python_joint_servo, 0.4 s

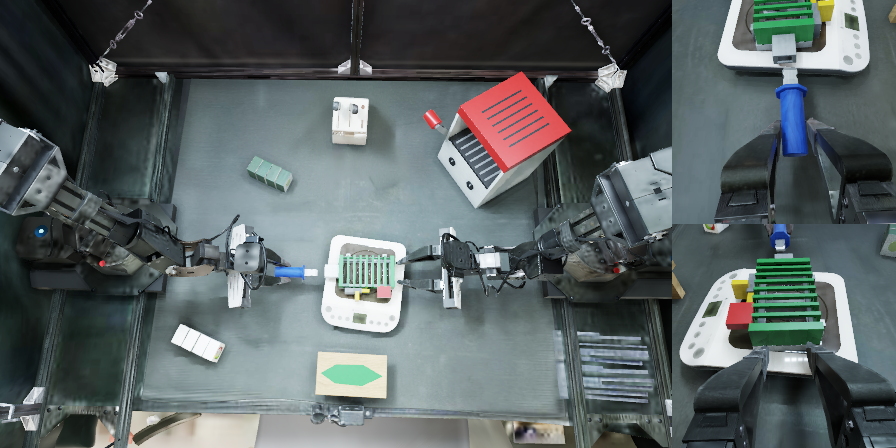R joints 15 15 67 17 -61 -2, -52 -95 53, -1 93 -37, 100 1 -1, 29. L joints -22 -3 67 -40 -32 22, -55 135 55, 2 -80 -59, -100 -1 -2, 20. Camera -250 27 990, 30 1 -95, 2 -100 0
right.servo_j([0.270, 0.256, 1.163, 0.292, -1.067, -0.037])
right.gripper.move(0.029)
left.servo_j([-0.389, -0.052, 1.178, -0.698, -0.561, 0.392])
left.gripper.move(0.020)

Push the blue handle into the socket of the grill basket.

right.servo_j([0.255, 0.257, 1.151, 0.278, -1.057, -0.036])
right.gripper.move(0.028)
left.servo_j([-0.348, -0.030, 1.142, -0.680, -0.522, 0.388])
left.gripper.move(0.000)
